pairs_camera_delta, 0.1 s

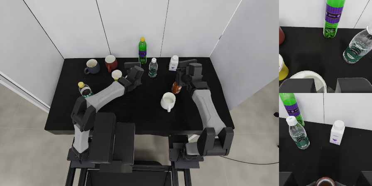R 245 -80 904, -16 -40 90, 98 -18 9, 35. L -20 -88 983, 10 -42 90, 99 -1 -12, 6. Camera 934, -2 -48 -88

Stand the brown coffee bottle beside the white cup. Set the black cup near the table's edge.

R: position x=+28 y=+31 z=-16 rotation rx=+1.0 ry=+4.2 rz=+6.7 grip=-35 | L: position x=-27 y=+32 z=-18 rotation rx=-1.7 ry=-5.2 rz=-9.6 grip=-6
